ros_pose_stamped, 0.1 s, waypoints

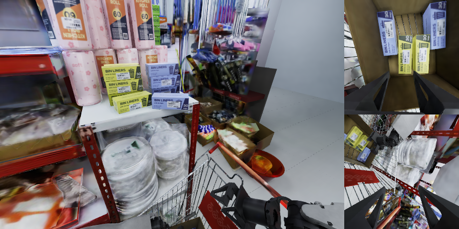R 419 -96 -237, 54 60 -58, 25 54 80, 78. L 464 79 -666, 5 -25 -97, -99 -17 0, 58. Base. Camera 148 61 223, 89 0 -45, -1 -100 0
right_pose: {position: {x: 0.4191, y: -0.0961, z: -0.2366}, orientation: {x: 0.245, y: 0.855, z: 0.411, w: 0.201}}
right_gripper: {position: 0.0775}
left_pose: {position: {x: 0.4640, y: 0.0789, z: -0.6657}, orientation: {x: 0.757, y: -0.640, z: 0.100, w: 0.083}}
left_gripper: {position: 0.0576}
base: {forward: 0.0000, left: 0.0000, turn_left: 0.000}

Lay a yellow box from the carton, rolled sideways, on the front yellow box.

right_pose: {position: {x: 0.4171, y: -0.0929, z: -0.2373}, orientation: {x: 0.220, y: 0.854, z: 0.419, w: 0.215}}
right_gripper: {position: 0.0784}
left_pose: {position: {x: 0.4629, y: 0.0788, z: -0.6820}, orientation: {x: 0.756, y: -0.642, z: 0.100, w: 0.080}}
left_gripper: {position: 0.0597}
base: {forward: -0.0003, left: -0.0002, turn_left: 0.000}
